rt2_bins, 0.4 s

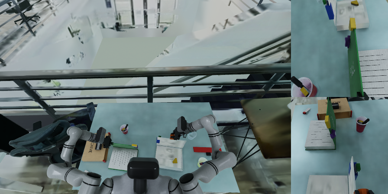R 344 -212 253, 7 53 -85, 99 -12 0, 20. L 302 246 194, 10 -51 -86, -98 10 -17, 3. Camera -72 -48 1233, 62 4 -78, 2 -100 -3

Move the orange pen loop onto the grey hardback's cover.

0 129 127 120 128 128 128 255 128 128 128 128 128 128 255
